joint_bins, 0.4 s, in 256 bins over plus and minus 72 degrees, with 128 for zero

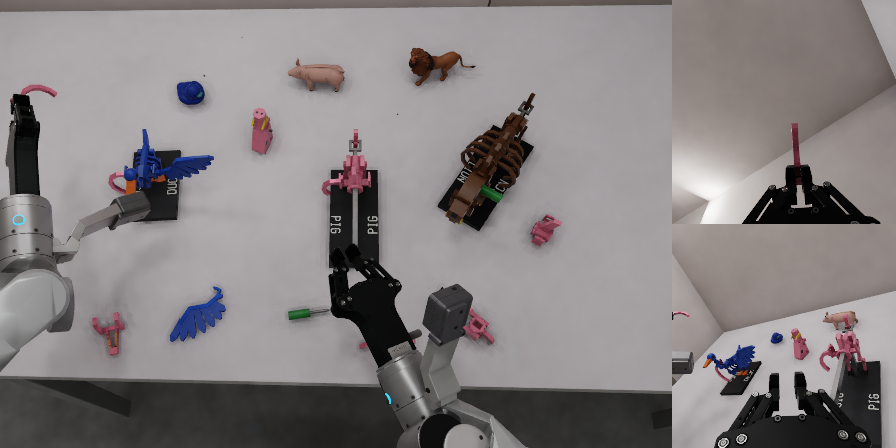R joints 19 36 -70 -116 46 -18 -41, 421 -17 160, 91 41 2, 38 -84 -38, 15. L joints -42 71 66 -101 50 48 -10, 605 376 233, 98 20 4, -8 55 -83, 5. Camera 156 -5 848, 41 0 -91, -3 -100 -1

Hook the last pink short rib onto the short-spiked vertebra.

128 118 125 141 119 118 133 51 125 131 138 126 165 124 138 0
